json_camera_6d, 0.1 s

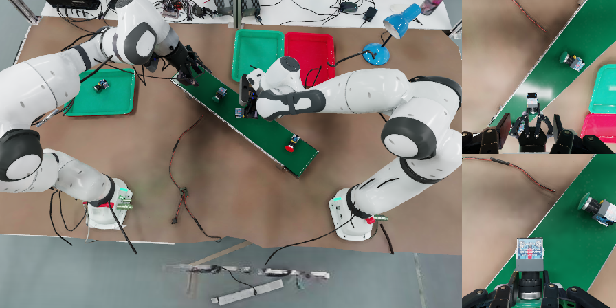R 70 -180 1182, -34 31 89, 3 -94 34, 31. L -124 -281 1003, 43 35 83, 12 -94 33, 54. Camera 1213, -1 -34 -94
{"right": {"position": [0.070, -0.180, 1.182], "rotation": [-0.939, -0.146, -0.312, 0.033, -0.939, 0.342], "gripper": 0.031}, "left": {"position": [-0.124, -0.281, 1.003], "rotation": [-0.898, 0.045, 0.439, 0.116, -0.936, 0.333], "gripper": 0.054}}

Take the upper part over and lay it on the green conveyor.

{"right": {"position": [0.097, -0.167, 1.199], "rotation": [-0.938, -0.128, -0.321, 0.011, -0.939, 0.343], "gripper": 0.000}, "left": {"position": [-0.124, -0.279, 1.002], "rotation": [-0.898, 0.045, 0.437, 0.116, -0.935, 0.335], "gripper": 0.054}}
